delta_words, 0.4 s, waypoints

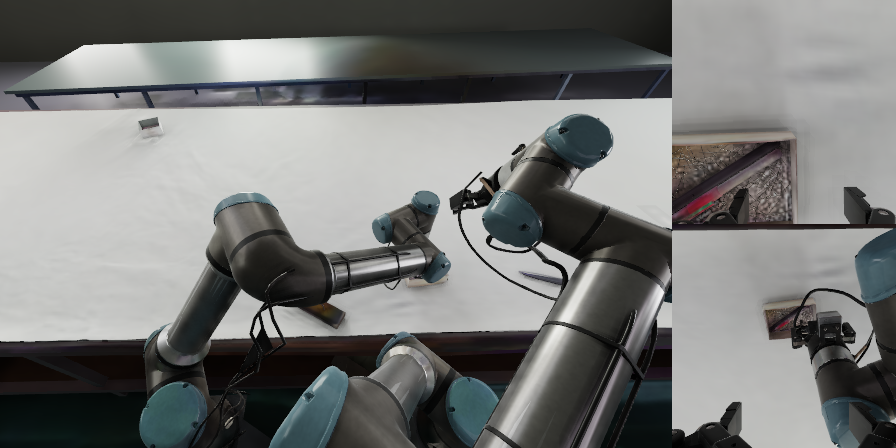R 326 476 486, -2 88 47, -100 -1 -2, 88. L 241 830 564, -1 100 -1, -99 -1 -12, 77. Camera 888, -1 73 68, 100 1 0

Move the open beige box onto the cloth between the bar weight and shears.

L left 12 up 33 away 1 open 11
